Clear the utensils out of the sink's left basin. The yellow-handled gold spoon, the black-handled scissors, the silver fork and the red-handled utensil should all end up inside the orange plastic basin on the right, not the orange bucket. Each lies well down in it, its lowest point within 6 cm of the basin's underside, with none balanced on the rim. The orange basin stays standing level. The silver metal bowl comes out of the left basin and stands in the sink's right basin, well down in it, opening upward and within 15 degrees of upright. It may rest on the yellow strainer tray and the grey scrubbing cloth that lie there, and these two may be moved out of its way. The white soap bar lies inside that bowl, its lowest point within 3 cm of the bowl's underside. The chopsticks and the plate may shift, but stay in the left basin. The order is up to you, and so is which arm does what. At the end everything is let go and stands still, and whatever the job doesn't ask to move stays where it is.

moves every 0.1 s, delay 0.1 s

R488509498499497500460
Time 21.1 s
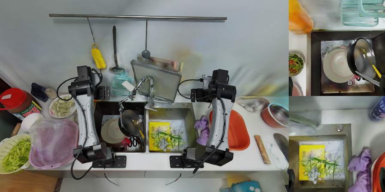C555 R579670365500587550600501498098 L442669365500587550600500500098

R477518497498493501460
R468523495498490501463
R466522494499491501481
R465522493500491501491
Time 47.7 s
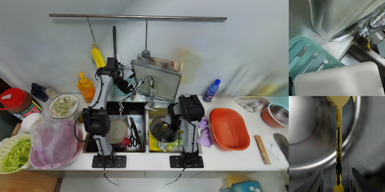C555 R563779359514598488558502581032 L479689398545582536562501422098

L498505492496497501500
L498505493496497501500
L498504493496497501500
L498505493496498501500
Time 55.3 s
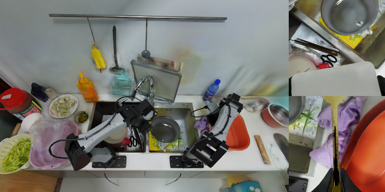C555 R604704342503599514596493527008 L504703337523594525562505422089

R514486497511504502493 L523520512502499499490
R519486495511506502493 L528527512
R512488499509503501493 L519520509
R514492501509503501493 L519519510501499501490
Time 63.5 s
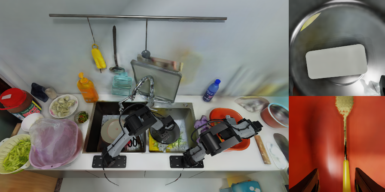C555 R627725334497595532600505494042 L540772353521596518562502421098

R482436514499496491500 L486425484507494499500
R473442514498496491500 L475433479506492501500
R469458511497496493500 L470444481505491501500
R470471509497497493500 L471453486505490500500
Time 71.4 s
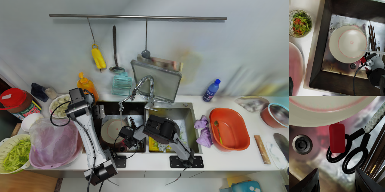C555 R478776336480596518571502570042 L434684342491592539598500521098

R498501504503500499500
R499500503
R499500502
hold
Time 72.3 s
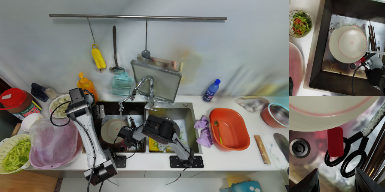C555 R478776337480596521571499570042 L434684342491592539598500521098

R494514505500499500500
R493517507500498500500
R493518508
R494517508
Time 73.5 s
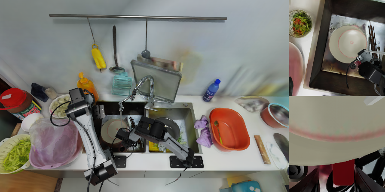C555 R473788339480596521569498573042 L434684342491592539598500521098

R500507506
R500507506
R501505505
R502503504
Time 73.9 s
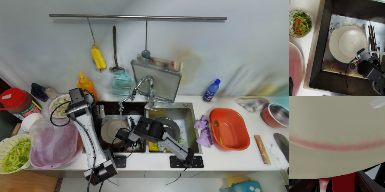C555 R472790339480596521569498573042 L434684342491592539598500521098

R502501504
R502500504
R502500504
R502500504
R502500504
R502500504
R502500504
R502500503
hold
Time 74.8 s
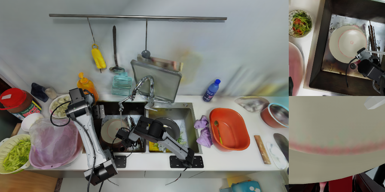C555 R472790340480596521569498572042 L434684342491592539598500521098

hold
hold
R500501499499500501460
R500501499499500500460
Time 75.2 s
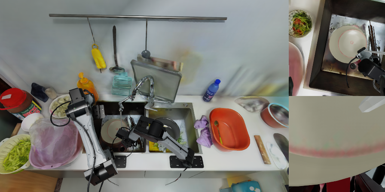C555 R472790341480596522569498572033 L434684342491592539598500521098

R502501499499500500476
R502501499499500499476
R503501499499500499476
R502501499
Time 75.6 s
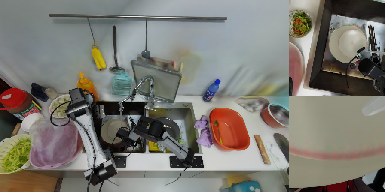C555 R472790341479596521569500573025 L434684342491592539598500521098

R502501499
R502501499
R502501499
R502501499
R502501499
R502501499
R502501499
hold
R502501499
R502501499
hold
R501491499
R500481499
R506469496
R507458495501500503490
R511451492502500504490
R514451490502500505490
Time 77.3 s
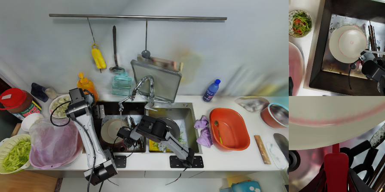C555 R478782338483597519569498573025 L434684342491592539598500521098

R511447490502501503490
R507443491
R503435496502503503490
R504430497503503504490
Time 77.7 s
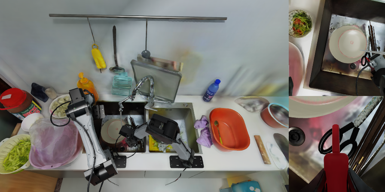C555 R483769336485597518569497572025 L434684342491592539598500521098

R511428500502505504490
R516427503502506505490
R523429507502508506490
R528431510502509507490
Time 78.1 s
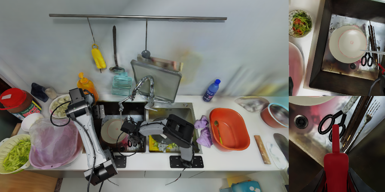C555 R491749333489598516572496570025 L434684342491592539598500521098

R536438511501510506490
R542444510500510505490
R547450510500510505490
R549454509500509505490
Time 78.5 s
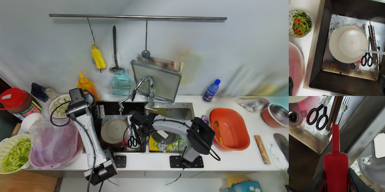C555 R509728337491598516581498559025 L434684342491592539598500521098

R544462507500507504490
R537470505501505503490
R532474505501504503490
R522479505502502504490
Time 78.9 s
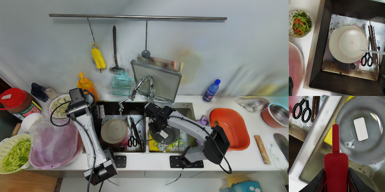C555 R523719338493599514586499550025 L434684342491592539598500521098

R522478506503502504490
R526477505503503503490
R532474506503504503490
R522476507505502504490
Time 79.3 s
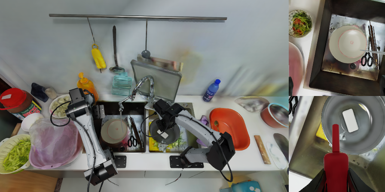C555 R534715339495599512590499544025 L434684342491592539598500521098

R522477507505502503490
R527478505504503502490
R534477505505504501490
R524479506506502502490
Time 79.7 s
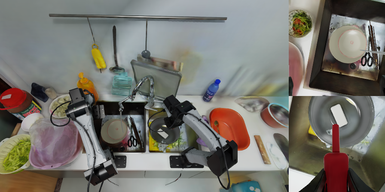C555 R547709340497599512593499536025 L434684342491592539598500521098

R525480505506501502490
R530480505505503501490
R536479504505504500490
R526481504506501500490
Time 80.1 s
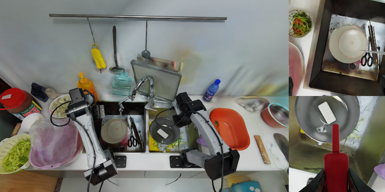C555 R556705340498599512596499529025 L434684342491592539598500521098

R526482504506501499490
R531482503506502499490
R537481503506504498490
R527484502506501499490
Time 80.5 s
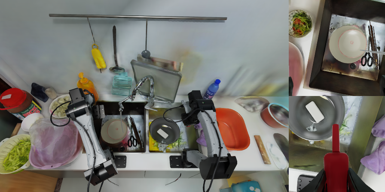C555 R568702341500599513598497521025 L434684342491592539598500521098

R527485502506500498490
R531486501505501498490
R538485501505503498490
R527488502504501498490
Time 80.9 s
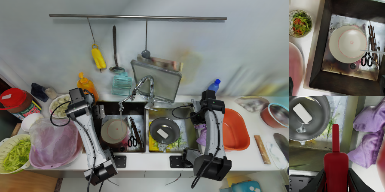C555 R579699340503599515599495513025 L434684342491592539598500521098

R527490501504500498490
R532491501505501498490
R539490500505503498490
R530491503505500498490
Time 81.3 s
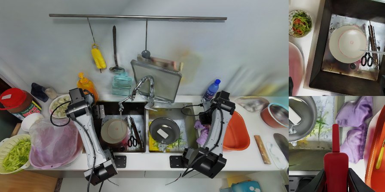C555 R591697339505599516600494505025 L434684342491592539598500521098

R530494504505499497490
R534497503505500498490
R540499502505502498490
R531498503505500498490
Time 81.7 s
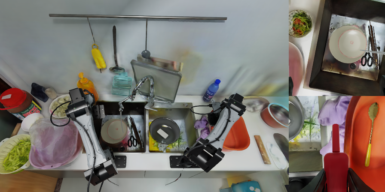C555 R602698338506599516600494499025 L434684342491592539598500521098

R528504503505499499490
R529510503505500499490
R534517501503501501490
R522515500
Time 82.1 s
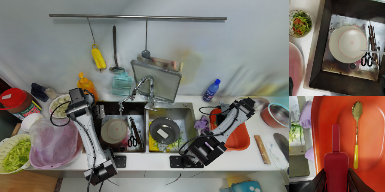C555 R614701337507598518600494494025 L434684342491592539598500521098

R516523500501498503490
R513529501502498503490
R514539499501499505490
R508532499500499505490
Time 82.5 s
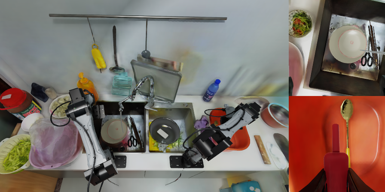C555 R622709337505598518600496493025 L434684342491592539598500521098

R503532500500498504490
R502533501501498502490
R500537500501499503490
R498532499500499504490
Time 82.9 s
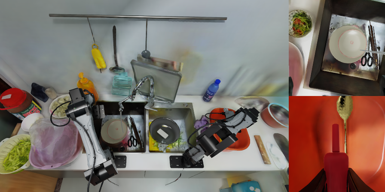C555 R625720337502598518600499493025 L434684342491592539598500521098

R497526500501499503490
R497522501
R496520500
R495517500
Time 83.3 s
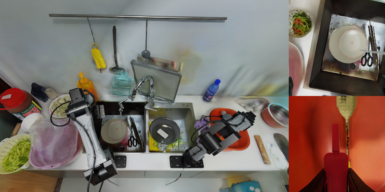C555 R625728336500599517600501494025 L434684342491592539598500521098

R496514501
R496512501
R496512501
R496512501
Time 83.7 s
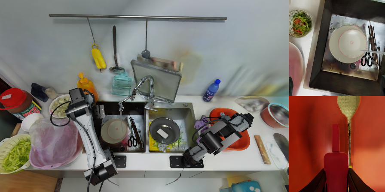C555 R625733336500599517600501494025 L434684342491592539598500521098

R496512501
R496509501
R496506501
R496504501
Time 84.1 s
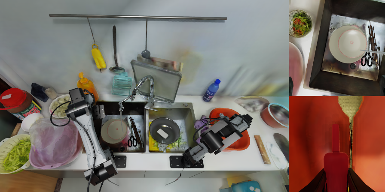C555 R625735336500599517600501494025 L434684342491592539598500521098

R497504501
R497502501
R498501501
R498501501
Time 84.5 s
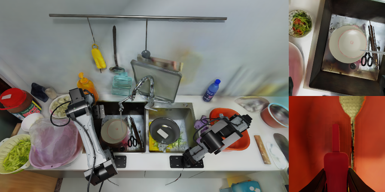C555 R625735336500598517600502494025 L434684342491592539598500521098

R498501501
R498502501
R498501501
R498501500
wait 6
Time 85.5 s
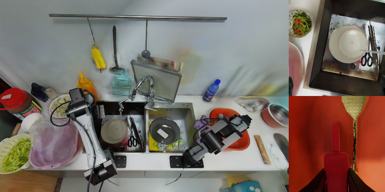C555 R624736336499598518600502494025 L434684342491592539598500521098

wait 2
R500499500500500499516
R500499500500500499516
R500499500500500499514
hold
